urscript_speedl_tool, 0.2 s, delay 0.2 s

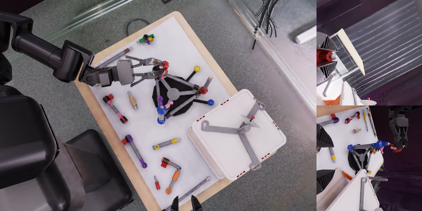R 80 830 -79, -3 46 89, 100 0 4, 39. L 9 816 343, 99 -8 12, 14 48 -86, 17. Camera 1102, 0 97 25, 100 0 0

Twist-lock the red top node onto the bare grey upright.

speedl(in_tool([0.000, 0.000, 0.000, 0.00, 0.00, 0.00]), a=5) # right
rq_move(147) # right
speedl(in_tool([0.012, 0.026, 0.116, 0.21, -0.22, -0.30]), a=5) # left
rq_move(255) # left
